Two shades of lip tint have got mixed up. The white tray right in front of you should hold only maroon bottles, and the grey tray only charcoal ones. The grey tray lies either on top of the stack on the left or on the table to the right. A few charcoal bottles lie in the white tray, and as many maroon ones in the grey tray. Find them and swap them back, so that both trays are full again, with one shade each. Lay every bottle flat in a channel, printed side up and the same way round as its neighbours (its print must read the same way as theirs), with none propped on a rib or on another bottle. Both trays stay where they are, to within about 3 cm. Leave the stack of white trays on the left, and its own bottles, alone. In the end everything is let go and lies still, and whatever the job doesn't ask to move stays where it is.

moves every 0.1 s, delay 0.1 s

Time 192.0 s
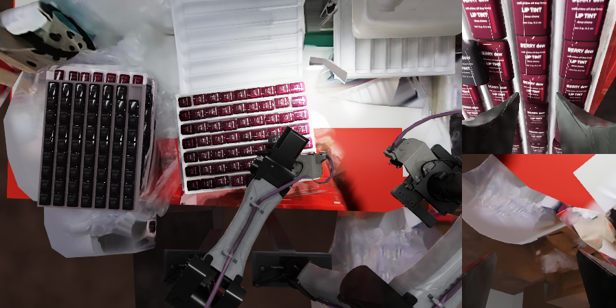C586 R601666232496600501571502571087 L519701252520597510507508401038

L504466508509500495500
L510466517506500495509
L515465525503499495509
L524469538501499494505
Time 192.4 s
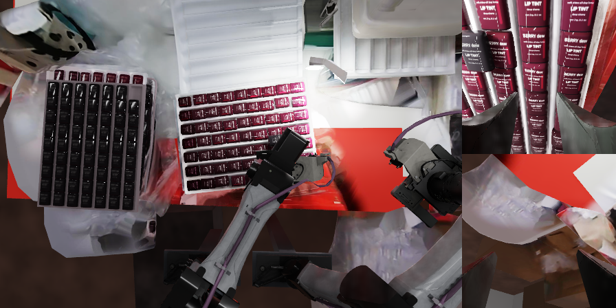C586 R601666232496600501571502571087 L519695252521597511507509401043

L525482541498499495500
L522492536495499497500
L516493526498500497500
L512496522501500497500
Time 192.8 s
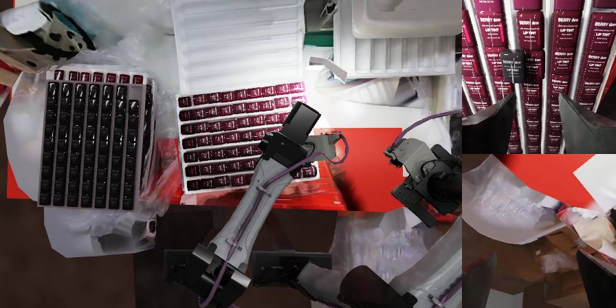C586 R601666232496600501571502571087 L525692262523597505509503400045

L507499518501500498500
L504502518
L502503517500500499500
L502500516
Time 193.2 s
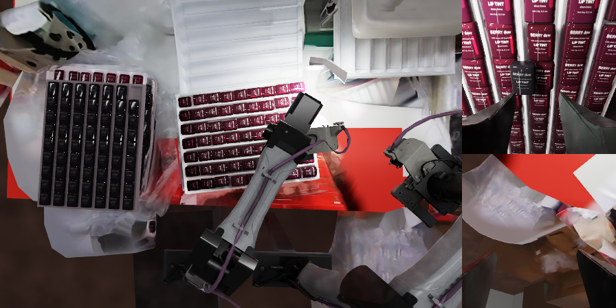C586 R601666232496600501571502571087 L526695265523597502510500400045

L504498515503501498500
L503498514503501498500
L503499514504501498500
L502500515504500498500
